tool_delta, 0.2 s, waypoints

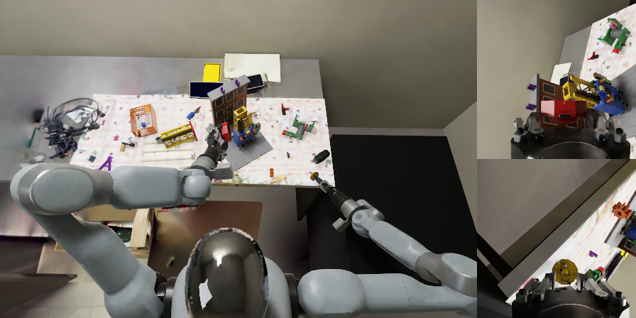R 333 1190 466, -40 49 78, -64 -75 14, 33. L -53 908 528, 24 46 86, 24 83 -51, 65. Camera 1221, 0 90 43, 100 0 0

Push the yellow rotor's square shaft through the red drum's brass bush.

R500499502500500500499 L500500500500500500458
